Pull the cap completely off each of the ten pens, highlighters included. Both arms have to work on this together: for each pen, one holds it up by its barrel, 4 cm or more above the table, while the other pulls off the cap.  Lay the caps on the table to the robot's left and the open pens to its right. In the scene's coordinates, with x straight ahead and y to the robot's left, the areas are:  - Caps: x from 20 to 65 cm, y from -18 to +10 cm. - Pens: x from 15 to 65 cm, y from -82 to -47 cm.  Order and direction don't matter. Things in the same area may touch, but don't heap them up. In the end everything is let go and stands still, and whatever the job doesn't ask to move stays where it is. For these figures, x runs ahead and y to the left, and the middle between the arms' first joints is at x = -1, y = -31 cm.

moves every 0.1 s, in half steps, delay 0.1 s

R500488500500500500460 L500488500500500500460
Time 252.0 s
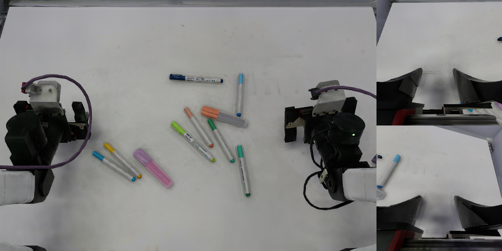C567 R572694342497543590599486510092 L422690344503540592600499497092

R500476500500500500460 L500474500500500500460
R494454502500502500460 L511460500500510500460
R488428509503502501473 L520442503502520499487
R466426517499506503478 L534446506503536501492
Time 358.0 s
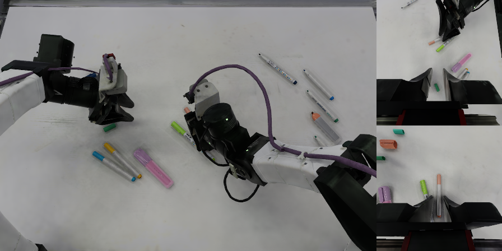C567 R504697336459560569586500551024 L466676337587549504505498400033

R511518489
R511516489
R512518487
R512518487
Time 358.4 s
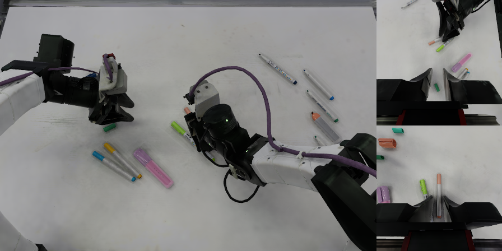C567 R504697336459560569586500551024 L466676337587549504505498400033

R511516489
R506508493
R505506496
R502506495
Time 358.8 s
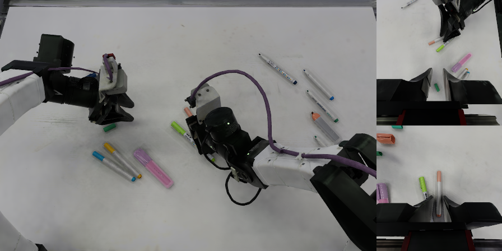C567 R504699334458560568585500552024 L466676337587549504505498400033

R503506497
R503504497
R503506497
R503504497
R503504497
R503504497
R503504497
R503504497
R503504497497500497476 L500500500500500500509
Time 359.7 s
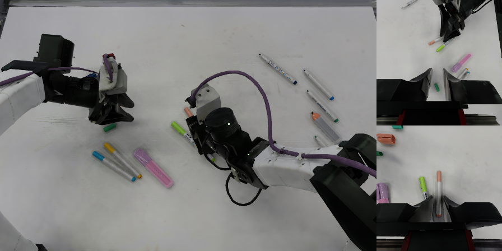C567 R504699334458560568585500552024 L466676337587549504505498400033

R503504497497500497476 L500500500500500500509
R502504495497500499485 L500500500500500500507
R503504497497500499491
R502504495497500499490
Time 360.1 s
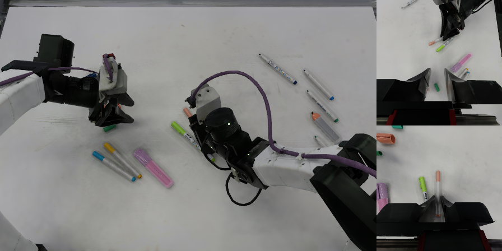C567 R504699334458560568585500552011 L466676337587550504505498400042

R502504495497500499490
R503504497
R503490497
R503478497
R501450497
R500424500
R496400506
